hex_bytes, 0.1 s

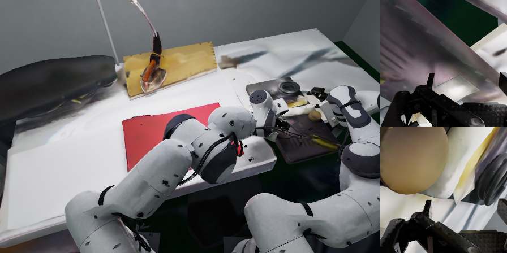R 642 920 833, -32 68 65, -63 -67 39, 88. L 424 950 671, 48 86 18, -76 30 57, 88. Camera 957, 0 81 58, 100 0 0

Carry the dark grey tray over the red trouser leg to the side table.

7F48007FD8008008000008088097F1800800800000
